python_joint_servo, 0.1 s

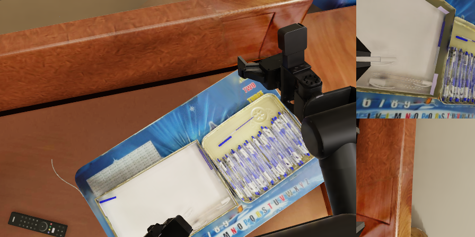R joints 11 -7 1 -122 -5 52 5, 457 -218 187, 80 12 -59, 15 -99 -1, 107. L joints -7 55 -85 -122 33 29 29, 94 64 41, 30 -46 -84, -84 -55 0, 8. Camera 163 43 934, 22 -5 -97, -21 -98 0
right.servo_j([0.190, -0.127, 0.011, -2.136, -0.087, 0.915, 0.087])
right.gripper.move(0.107)
left.servo_j([-0.116, 0.955, -1.477, -2.124, 0.572, 0.501, 0.507])
left.gripper.move(0.008)

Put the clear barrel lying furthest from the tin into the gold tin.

left.servo_j([-0.124, 0.999, -1.464, -2.227, 0.600, 0.546, 0.535])
left.gripper.move(0.000)
